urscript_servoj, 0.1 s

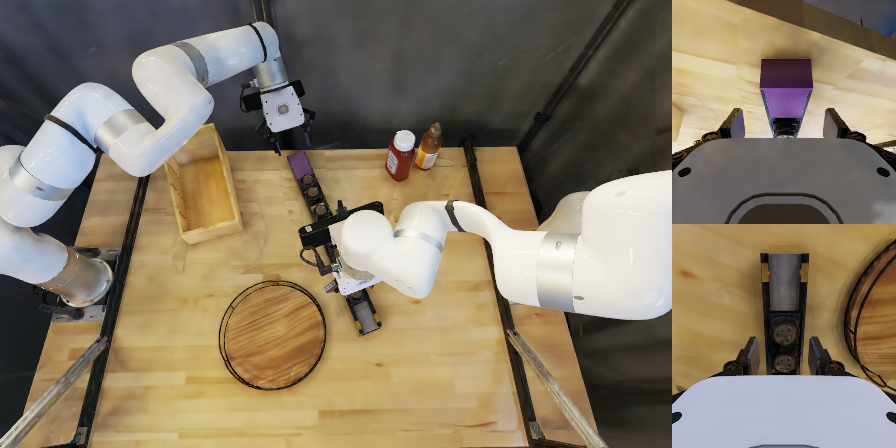R joints 89 35 -85 48 43 54 47, -61 -112 103, 1 1 -100, -34 94 0, 50. L joints 31 59 31 117 -59 94 -41, 338 33 71, -63 -23 -74, 34 -94 0, 79. Camera -285 -63 890, 43 -1 -90, -4 -100 -1
servoj([1.5492, 0.6137, -1.4810, 0.8465, 0.7557, 0.9394, 0.8260]) # right
rq_move(112) # right
servoj([0.5455, 1.0285, 0.5357, 2.0436, -1.0342, 1.6423, -0.7140]) # left
rq_move(29) # left

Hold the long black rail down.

servoj([1.5087, 0.6264, -1.4220, 0.8393, 0.7874, 0.9080, 0.8101]) # right
rq_move(114) # right
servoj([0.5383, 1.0450, 0.5268, 2.0283, -1.0410, 1.6140, -0.7009]) # left
rq_move(31) # left
